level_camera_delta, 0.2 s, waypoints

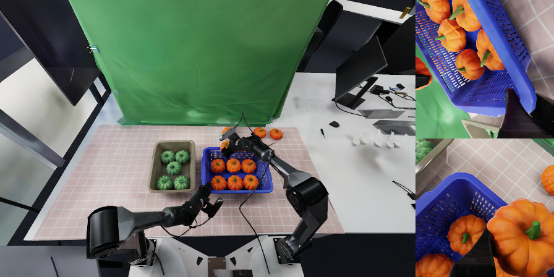R 126 709 503, -30 83 47, 75 -10 65, 73. L 11 760 293, 28 70 66, -50 69 -52, 19. Camera 852, 2 78 62, 100 -3 0

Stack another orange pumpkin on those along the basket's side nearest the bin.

R478502471500493500494 L500500500500500500495
